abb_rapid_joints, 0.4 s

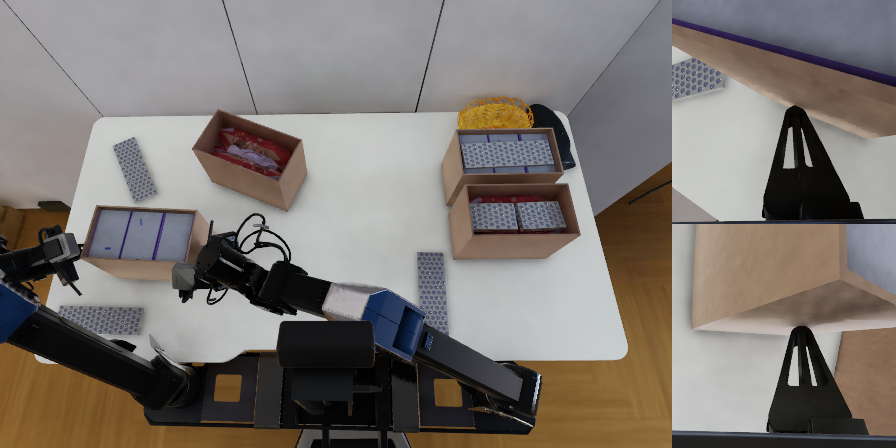R joints 71 144 -121 10 -13 -41, 250 257 86, 50 68 -53, 76 -4 65, 0. L joints 55 118 -80 70 -49 138, 257 479 74, 50 -59 -63, -86 -38 -33, 0. Camera -12 -16 861, 38 2 -92, 2 -100 -2
T_ROB_R: MoveAbsJ [70.6,144.1,-121.0,10.2,-13.0,-40.9], vmax, fine, tool0;
T_ROB_R: g_MoveTo 0.0;
T_ROB_L: MoveAbsJ [54.9,117.8,-80.2,70.0,-48.9,138.4], vmax, fine, tool0;
T_ROB_L: g_MoveTo 0.0;

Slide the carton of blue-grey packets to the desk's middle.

T_ROB_R: MoveAbsJ [70.3,140.3,-111.8,3.7,-11.6,-41.1], vmax, fine, tool0;
T_ROB_L: MoveAbsJ [52.5,114.6,-75.1,67.6,-49.8,135.9], vmax, fine, tool0;
